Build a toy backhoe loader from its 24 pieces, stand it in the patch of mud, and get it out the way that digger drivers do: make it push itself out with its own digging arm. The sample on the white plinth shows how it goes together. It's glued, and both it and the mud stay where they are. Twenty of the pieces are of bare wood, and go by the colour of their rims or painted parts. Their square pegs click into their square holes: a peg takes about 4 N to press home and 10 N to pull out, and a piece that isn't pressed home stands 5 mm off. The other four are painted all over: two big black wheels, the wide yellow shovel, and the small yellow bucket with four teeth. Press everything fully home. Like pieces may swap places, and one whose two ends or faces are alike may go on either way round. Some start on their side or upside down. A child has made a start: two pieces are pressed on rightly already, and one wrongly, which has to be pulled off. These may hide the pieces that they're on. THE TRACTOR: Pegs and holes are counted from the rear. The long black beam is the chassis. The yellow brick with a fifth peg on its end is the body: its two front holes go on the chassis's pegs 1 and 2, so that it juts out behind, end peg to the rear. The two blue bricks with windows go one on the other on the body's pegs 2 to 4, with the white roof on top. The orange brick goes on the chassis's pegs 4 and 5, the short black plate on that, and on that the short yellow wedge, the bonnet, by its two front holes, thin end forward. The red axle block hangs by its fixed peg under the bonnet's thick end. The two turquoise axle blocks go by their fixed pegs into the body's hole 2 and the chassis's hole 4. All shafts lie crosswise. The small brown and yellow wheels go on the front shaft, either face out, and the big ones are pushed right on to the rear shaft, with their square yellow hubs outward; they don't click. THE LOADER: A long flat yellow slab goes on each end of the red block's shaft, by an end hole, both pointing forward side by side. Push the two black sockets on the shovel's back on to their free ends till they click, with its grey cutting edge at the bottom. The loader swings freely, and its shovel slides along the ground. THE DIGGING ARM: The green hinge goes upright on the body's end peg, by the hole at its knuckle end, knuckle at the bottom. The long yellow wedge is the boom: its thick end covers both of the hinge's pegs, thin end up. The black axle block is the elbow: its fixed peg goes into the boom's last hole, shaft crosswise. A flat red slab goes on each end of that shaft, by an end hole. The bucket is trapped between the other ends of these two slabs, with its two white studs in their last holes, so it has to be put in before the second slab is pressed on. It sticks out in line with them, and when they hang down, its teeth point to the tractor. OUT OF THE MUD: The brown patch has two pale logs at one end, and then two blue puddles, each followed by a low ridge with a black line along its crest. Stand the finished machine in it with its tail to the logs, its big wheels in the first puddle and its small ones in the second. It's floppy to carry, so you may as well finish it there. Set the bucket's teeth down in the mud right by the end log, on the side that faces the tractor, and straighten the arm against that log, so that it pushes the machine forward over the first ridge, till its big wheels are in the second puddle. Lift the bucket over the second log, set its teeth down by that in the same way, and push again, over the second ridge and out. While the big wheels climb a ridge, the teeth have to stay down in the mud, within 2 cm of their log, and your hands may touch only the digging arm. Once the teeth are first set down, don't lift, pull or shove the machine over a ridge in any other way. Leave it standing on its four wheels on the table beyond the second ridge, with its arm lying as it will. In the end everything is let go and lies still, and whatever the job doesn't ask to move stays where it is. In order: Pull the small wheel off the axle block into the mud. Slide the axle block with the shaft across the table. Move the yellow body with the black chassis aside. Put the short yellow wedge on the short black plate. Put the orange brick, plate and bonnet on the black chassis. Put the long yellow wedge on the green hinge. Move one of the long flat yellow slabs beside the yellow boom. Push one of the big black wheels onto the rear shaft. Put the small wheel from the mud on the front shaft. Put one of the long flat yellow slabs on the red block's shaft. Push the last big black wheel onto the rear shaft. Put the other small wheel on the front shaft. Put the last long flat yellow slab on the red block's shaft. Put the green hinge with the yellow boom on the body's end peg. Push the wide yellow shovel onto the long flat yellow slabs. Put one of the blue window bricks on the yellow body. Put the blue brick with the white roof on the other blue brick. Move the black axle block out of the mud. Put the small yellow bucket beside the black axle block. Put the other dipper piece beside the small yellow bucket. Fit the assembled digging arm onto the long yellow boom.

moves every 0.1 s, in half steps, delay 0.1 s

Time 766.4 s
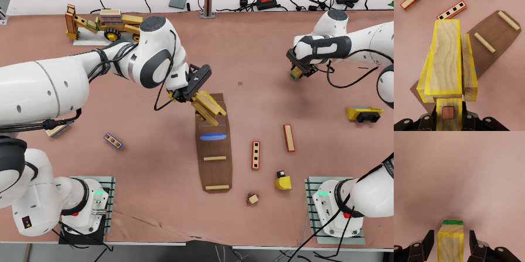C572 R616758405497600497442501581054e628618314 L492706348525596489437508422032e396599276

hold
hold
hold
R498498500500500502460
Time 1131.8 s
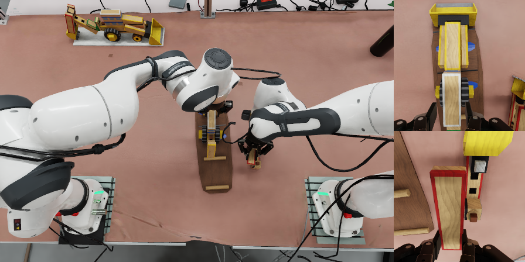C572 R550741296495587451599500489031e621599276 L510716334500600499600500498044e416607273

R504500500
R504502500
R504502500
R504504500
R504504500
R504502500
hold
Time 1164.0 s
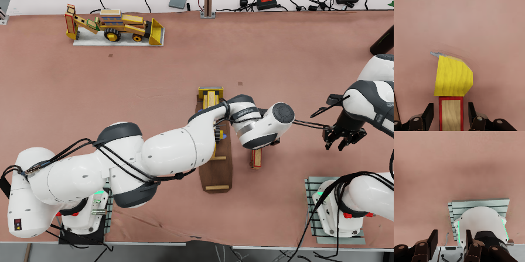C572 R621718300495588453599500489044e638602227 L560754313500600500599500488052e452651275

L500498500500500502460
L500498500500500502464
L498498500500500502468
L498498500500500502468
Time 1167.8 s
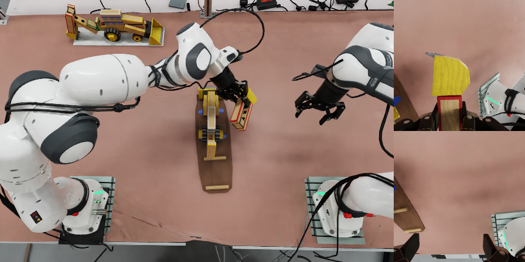C572 R595707324477590462595512471089e637597243 L539713345559572464573433486032e420617295

R426480541500506506500 L454470498488504478490
R426480539500506506500 L452472500488504478490
R420478539500508506500 L454474502486504476490
R408476541500510506500 L452472504486504472490
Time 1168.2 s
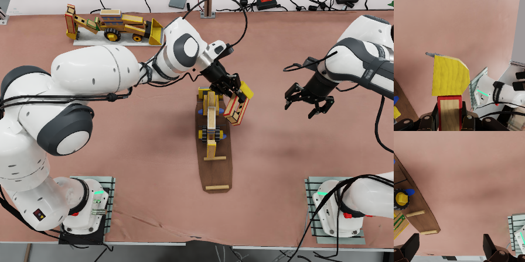C572 R585704329472589465593516467089e637596247 L535709349565564459565426487032e416617298

R422480533498506504500 L458480500488502478490
R418480529498506504500 L460486502488502478490
R412480529500508504500 L464490500488502478490e470496522
R404478533500508506500 L464492502486504476490
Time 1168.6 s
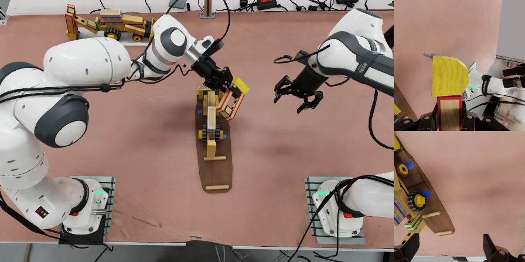C572 R573701334467589468590520461089e636596252 L528705353571552453554417490032e412617302

R418482525500506504500 L470498500488502482490
R414482523500506504500 L474504502488500484490
R410480521500508506500 L482504500490500486490
R400478523500508506500 L486504496490502484490
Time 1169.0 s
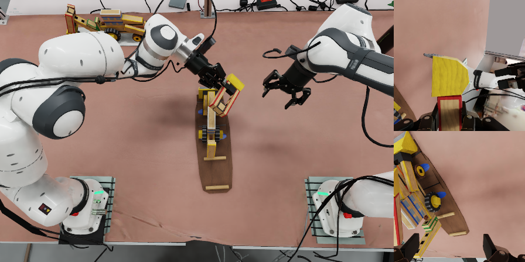C572 R563698337464588471588522458089e635596254 L523704355574544449547412493032e409618306

R416482517500506504500 L490502494492500488490
R412482515500506504500 L494502496492500490490
R406480513500508506500 L496502496494500492490
R396478513500508508500 L498500496494500490490
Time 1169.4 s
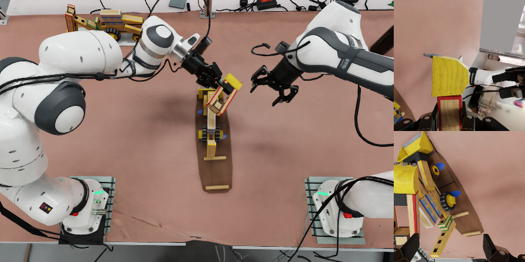C572 R551694340459588475585526453089e633596257 L521704356576538447542409495032e408619308

R412482509500506506500e492502542 L500502496494498492490
R410484507500506506500 L500502496494498492490
R410484507498506506500 L500504496494498494490
R410484507498506506500 L500502494496500494490
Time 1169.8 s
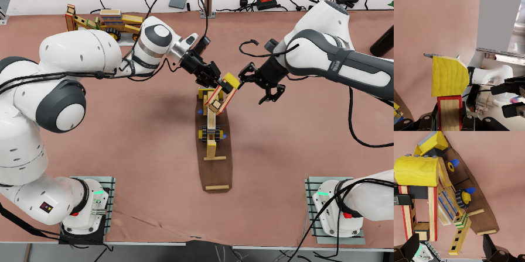C572 R539691341455587479581529450089e632596260 L520704357577535446539408496032e408620310

R428488505 L502502494496500496490
R436494505498502504500 L502502492
R440498503498502504500 L504504492
R442500501 L502504490
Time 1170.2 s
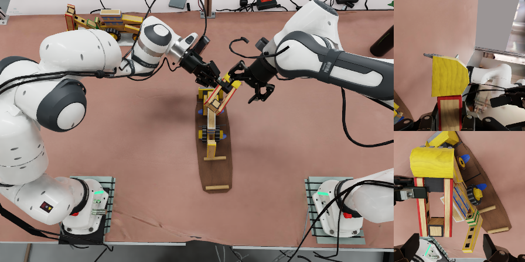C572 R530689342453586480579531447089e630596263 L520704357577534446538408496032e408620310

R446500499500502502500 L502504490
R456500500 L502504492
R464504498 L500504494
R468508496 L498502496
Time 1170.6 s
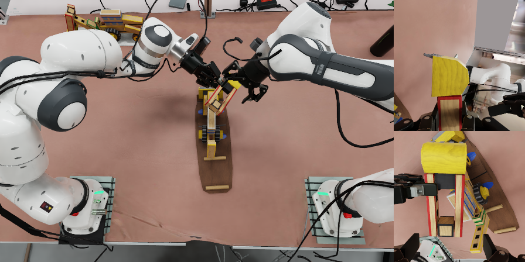C572 R525689342452586482578532446089e629596265 L520704357577533445537407497032e408621311

R468510496 L496500496
R468510496 L496498496
R470512496 L496498496
R470514496 L498498496
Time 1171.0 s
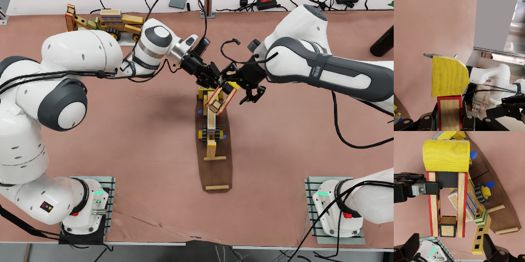C572 R523691342452586482578532446089e629596266 L520705356577532445537407498032e408621311

R474510498 L498496498
R476506498 L498496498
R478502498 L498496498
R478500498 L498496498
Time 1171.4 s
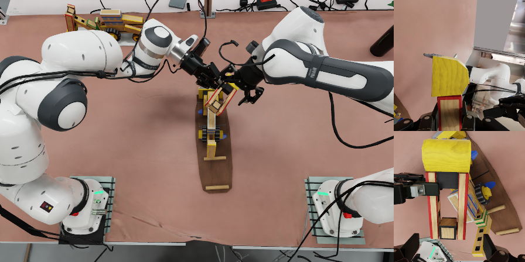C572 R522692342452586482578532446089e628596267 L520705356577532445537407498032e408621311

R478500496 L498496498
R480500498 L498496498
R486502498 L498496498
R494502500
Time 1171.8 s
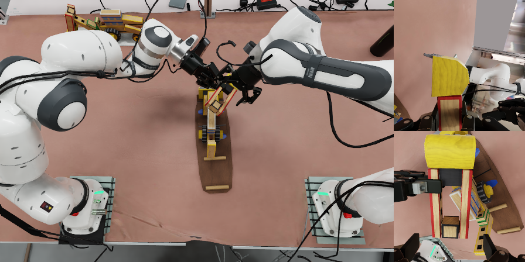C572 R520692341452585481578532446089e627597268 L520704356577532445537407498032e408621311

hold
hold
R504498500
R504498500
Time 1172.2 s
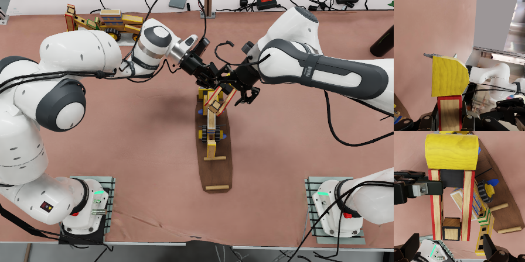C572 R519692341451585481578532446089e627597269 L520704356577532445537407498032e408620310

R504498500
R504498500
R504498500
R504498500
R504498500
R504498500
R504498500
R504498500
R504498500
R504498500
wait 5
R502502498
R502502498
R498508496
R494514496
R484528494498502500500
R474540492
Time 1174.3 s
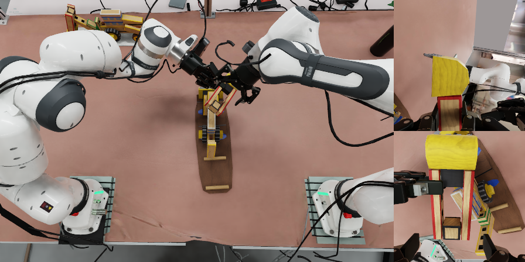C572 R520692341452585481578532446089e627597269 L520704356577532445537407498032e408620310

R464548490
R460550492
R460546494
R464540496
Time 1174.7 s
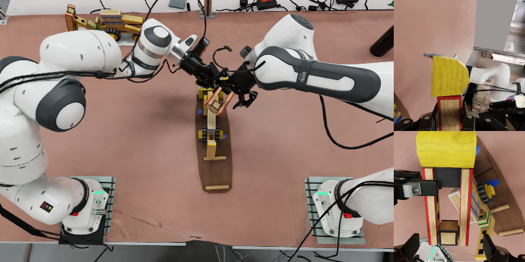C572 R518696340452586481578532446089e626597270 L520704356577532445537407498032e408620310

R468534498
R470530498
R472524498
R472524496
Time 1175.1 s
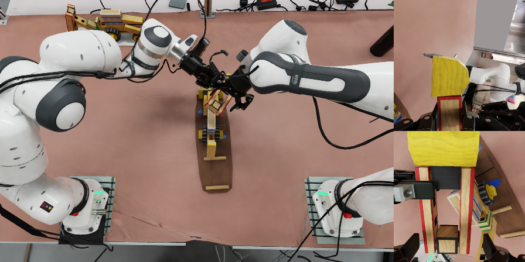C572 R516701339452586481578532446089e624598272 L520704356577532445537407498032e408620310

R472524496
R474522496
R474522496
R478518498
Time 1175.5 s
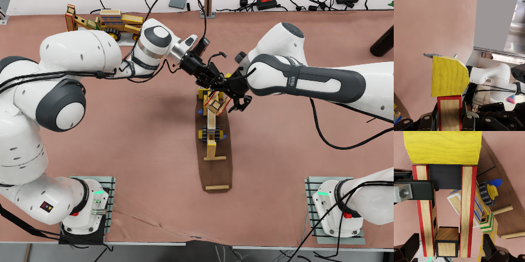C572 R515703339452586481578532445089e623598273 L520704356577532445537407498032e408620310

R480516498
R480512500
R480512500
R480512500
R480512498
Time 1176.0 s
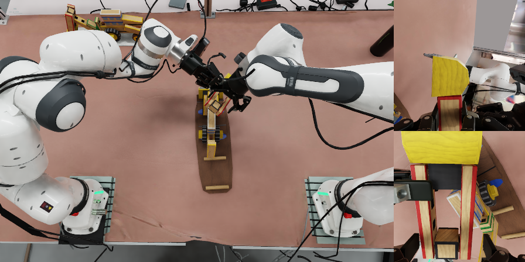C572 R514703339452586481578532445089e623598274 L520704356577532445537407498032e408620310

R482510498
R486508500
R490502502
R494496504
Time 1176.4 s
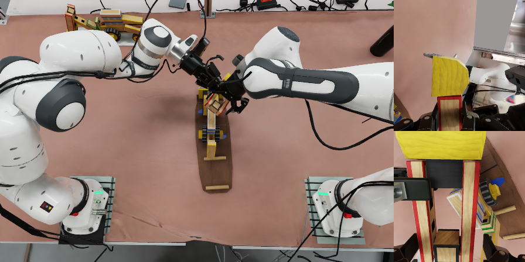C572 R513705338452585481577532445089e622599275 L520704356577532445537407498032e408620310

R498494504
R500496502
hold
hold
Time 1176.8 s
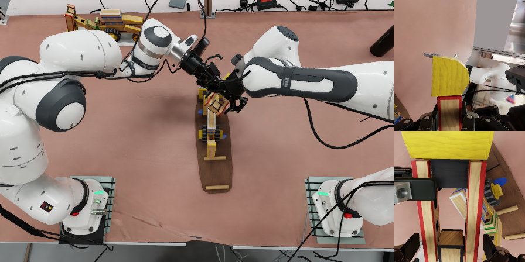C572 R511705339451585481577532445089e622599276 L520704356577532445537407498032e408620310

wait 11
R504498500
R504498502
R502498502500500500460
R502498502502500500460
R502498500502500500460
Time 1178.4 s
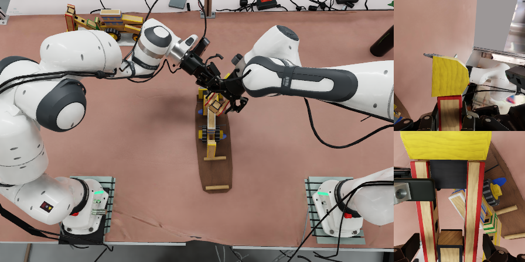C572 R512705339451585481577532445088e622599276 L520704356577532445537407498032e408620310

R500496500502500500460
R500498500502500500460
R500498500502500500460
R500498500502500500460
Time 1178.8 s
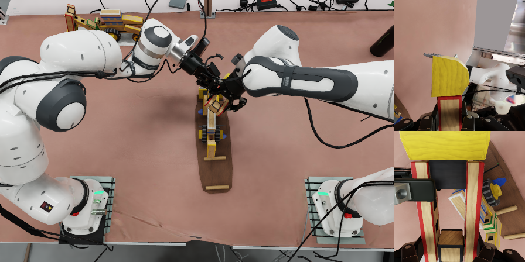C572 R512705339451585481577532445068e622599276 L520704356577532445537407498032e408620310

hold
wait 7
L498500500500500500514
L496500502500500500512
L496500502500500500512
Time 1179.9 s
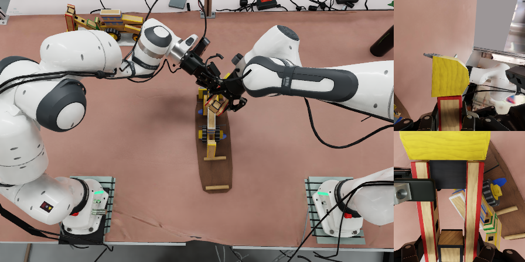C572 R512705339451585481577532445068e622599275 L520704356577532446537407498034e408620310

L496500502500500500508
L486496506
R504502500 L478494512
R504502500 L460486524
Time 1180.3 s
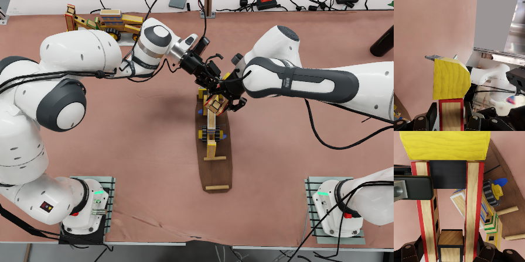C572 R512704339451585482577533446068e622599275 L520704357578533446537407498044e407620310

L444478531
L434472535
L428472533
R518496502 L446462517
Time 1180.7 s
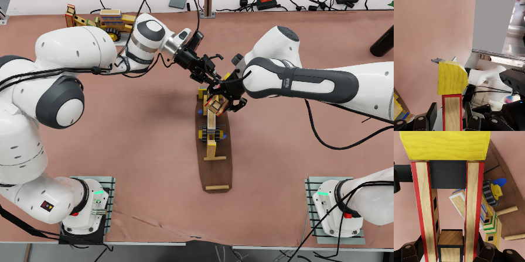C572 R512704339451585482577533446068e622599275 L515702362579531447536407499044e406620311

R532492500 L464452502
R558484499 L482430484504502504500
R578478495 L488414474508500508500
R572478493 L488424470508500508500
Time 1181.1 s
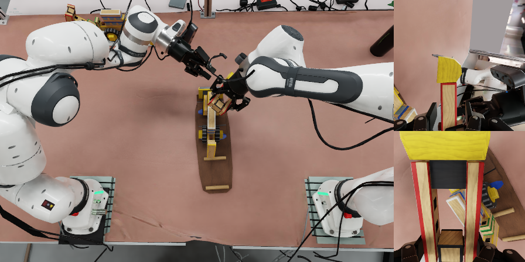C572 R515704340451586482577532445068e623598274 L510696366579530447536407500044e403619312

R578474491 L488428454516494514509
R582472487 L491438440524488518509
R576474487 L491450434528486520509
R574474489 L489454418534482524500
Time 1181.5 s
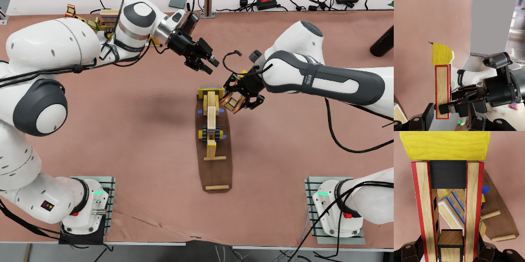C572 R528701340452586483577532445068e629596266 L512683364580537452539408495053e401611302

R570474489 L485458410538478528500
R556478489 L483470404542474530500
R546482488 L479478398544472530500
R530486490 L475488398546472530500
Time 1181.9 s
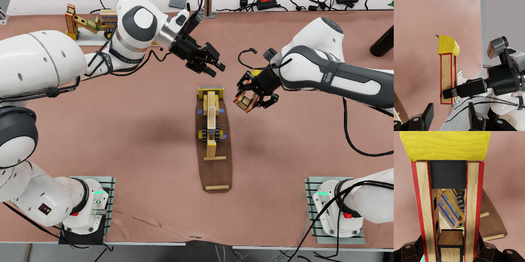C572 R539699339452586483577532445068e633596259 L516675355579553469551415485053e395602285

R520488490 L471498402546474530500
R510490492 L467506408546474530500
R504492494496498504490 L467510414546474530500
R500492496496498504490 L467516420546474528500
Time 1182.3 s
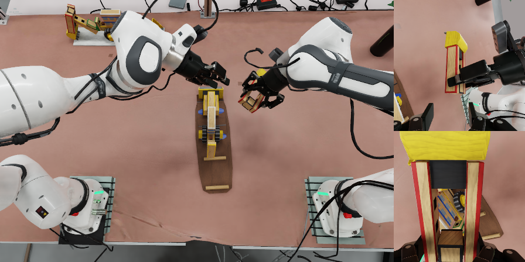C572 R542698339452586483577532445068e634596257 L517673343574567490564426478053e388596269

R500492496496498504490 L467518422548474528500
R498492496 L467522424548476528500
R498492498 L465526428548476528500
R498492498 L461530436548474528500
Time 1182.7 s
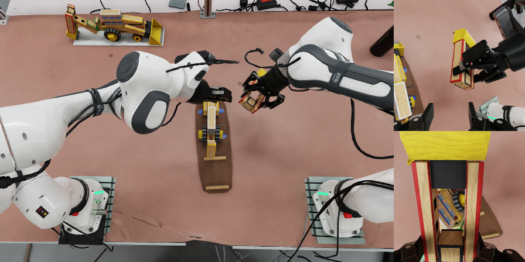C572 R542698338452586482577532445068e634596256 L518675328561577518578444474053e384596256

R498494500 L457534444550474528500
R496494502 L453538448550472528500
R496496502 L450542452552472531500
R496498502 L444550455554470533500
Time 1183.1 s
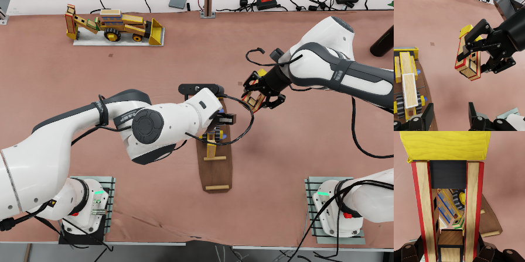C572 R542697338451585481577532445068e634596256 L519679316549578539587457475053e386598242

L442554461558468537500
L440558469560468537500
L444558475562466535500
L454536498552474527500
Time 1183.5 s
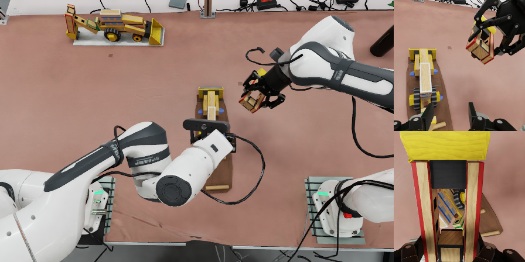C572 R542697338451585481577532445068e634596256 L516688305534576555594472479053e390605223

L462536504550478524500e535598392
L466542506548478524500e539596408
L470546504542480522500
L476558502540482520500
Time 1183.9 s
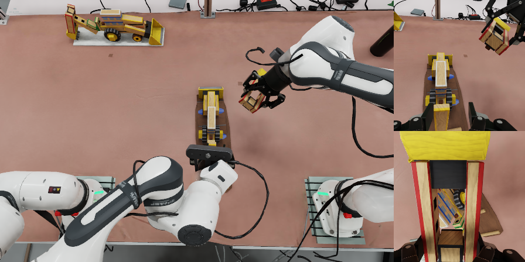C572 R542697338451585481577532445068e634596256 L511698297517566573598488488053e395619206

L478560508538484518500
L480558514536486518500
L482540522532490514500
L486532528526492512500
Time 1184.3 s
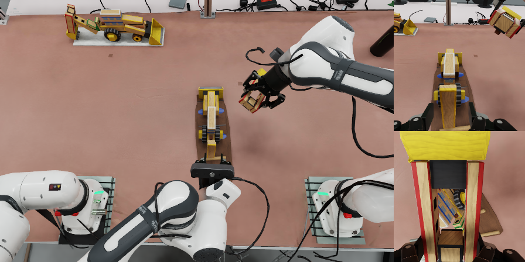C572 R542697338451585481577532445068e634596256 L510709292508559580600495494053e400628200

L488526532522494510500
L486526530518496508500
L488526530514496508500
L486518530514496506500
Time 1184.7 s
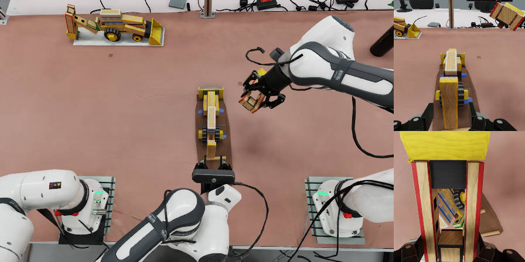C572 R542697338451585481577532445068e634596256 L510714292505555583600498496053e403633197

L488516530512498506500
L490514530512498506500
L490518530512498506500
L492516530512498506500
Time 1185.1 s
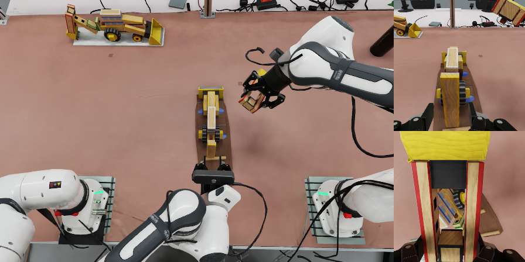C572 R542697338451585481577532445068e634596257 L509717292504555583600499496053e404634197

L492518530512498504500
L492516530512500504500
L492512530512500504500
L492508530512500504500
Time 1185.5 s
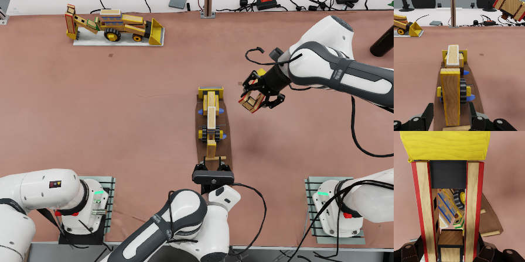C572 R542697338451585481577532445068e634596257 L509719292503555584600499497053e405634197

L494506530512500504500
L494504530512500504500
L494504530512500504500
L494504530512500504500
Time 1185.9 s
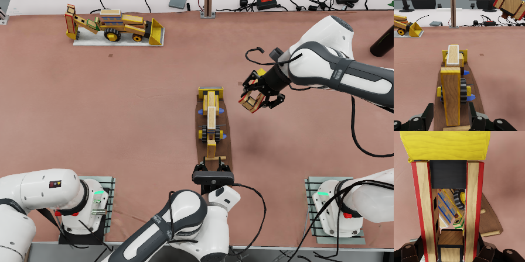C572 R542697338451585481577532445068e634596257 L509719292503554584600499497053e405635197

L494504526510500504500
L496502520508502502500
L498500510
hold
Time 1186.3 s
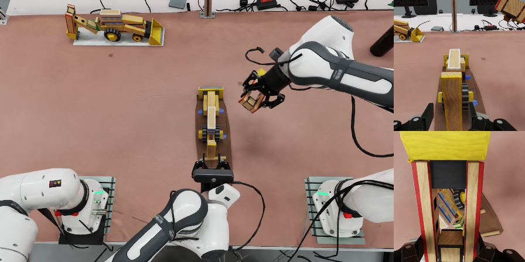C572 R542697338451585481577532445068e634596257 L508720296502550586600500497053e406638195

L496500498
L494500496
L494500494
L494500496
